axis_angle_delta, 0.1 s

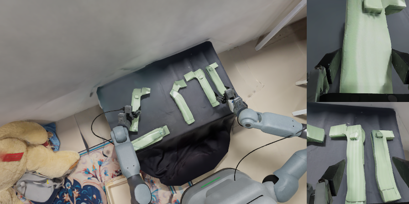R 590 -292 175, 75 -9 -66, -1 -99 13, 75. L 763 233 74, 49 -52 -70, -54 -81 23, 69. Camera 491 239 1496, 17 -9 -98, -46 -89 0

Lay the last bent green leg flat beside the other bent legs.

right position: 0.0 0.0 0.0; rotation: -0.75 -0.24 -0.61 0.1; gripper: 7.5
left position: 0.1 -0.1 0.2; rotation: -0.22 -0.93 -0.30 0.3; gripper: 2.8
